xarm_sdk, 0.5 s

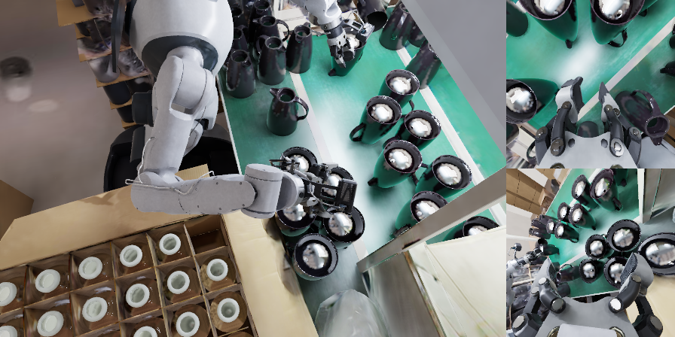R 358 -517 390, 79 21 -58, -21 -79 -57, 121. L 538 35 257, 44 -37 -82, -59 -81 4, 25. Camera 129 -823 1147, 4 45 -89, 100 -8 0
right.set_servo_cartesian([358.1, -516.5, 389.9, -135.4, -35.4, -44.6])
right.set_gripper_position(850)
left.set_servo_cartesian([538.0, 35.4, 256.5, 177.0, -35.0, -34.3])
left.set_gripper_position(178)

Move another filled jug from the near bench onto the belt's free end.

right.set_servo_cartesian([358.1, -516.5, 389.9, -135.5, -35.4, -44.6])
left.set_servo_cartesian([502.0, -38.5, 254.5, 177.5, -36.0, -39.1])
left.set_gripper_position(184)
